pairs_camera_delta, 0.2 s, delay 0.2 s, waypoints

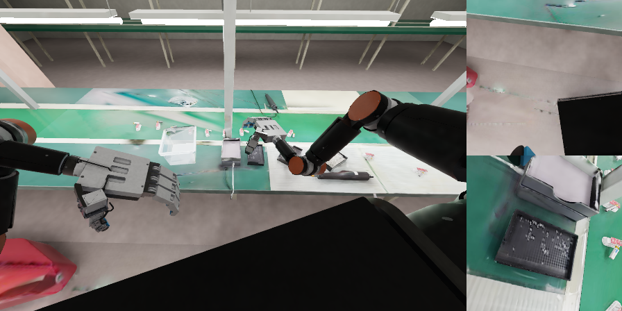R 87 -59 797, -26 65 71, -26 66 -70, 138, tips -101 -33 150, -161 -197 129, -133 -216 126, -103 -233 125. L -285 154 429, -50 63 60, 65 -19 74, 135, tips -104 39 146, -151 196 132, -122 214 131, -90 226 131. Base. Head -17 49. Camera 696, 0 -65 -76

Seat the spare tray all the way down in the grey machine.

R: position x=+6 y=+4 z=+4 grip=+3 thumb thumb_x=+1 thumb_y=+0 thumb_z=+0 index index_x=+1 index_y=+1 index_z=+1 middle middle_x=+1 middle_y=+1 middle_z=+1 ring ring_x=+1 ring_y=+2 ring_z=+1 | L: position x=+0 y=+0 z=+0 rotation rx=+0.2 ry=+0.2 rz=-0.3 grip=+1 thumb thumb_x=+0 thumb_y=+1 thumb_z=+0 index index_x=+1 index_y=-1 index_z=+1 middle middle_x=+1 middle_y=-1 middle_z=+0 ring ring_x=+1 ring_y=-1 ring_z=+0 | base forward=+0 left=+0 turn_left=-0.1 | head pan=+0.1 tilt=-0.1
